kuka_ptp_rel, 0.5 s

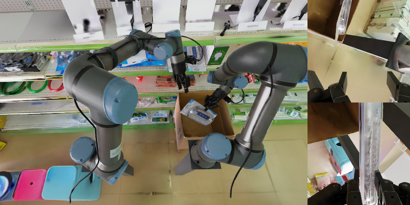R joints -104 -129 -116 -73 120 60, 321 -381 -76, -50 65 -58, -85 -23 48, 24. L joints -121 -113 -88 -89 62 36, 333 -197 169, -51 -23 -83, -73 -39 56, 61. Camera -154 -33 953, 46 1 -89, -2 -100 -2

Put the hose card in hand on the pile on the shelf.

R: PTP_REL {A1 -0.42, A2 -3.03, A3 3.68, A4 -10.87, A5 4.22, A6 -5.62}
R: GRIP(0.0)
L: PTP_REL {A1 -0.04, A2 0.03, A3 0.08, A4 -0.07, A5 0.06, A6 -0.08}
L: GRIP(60.6)
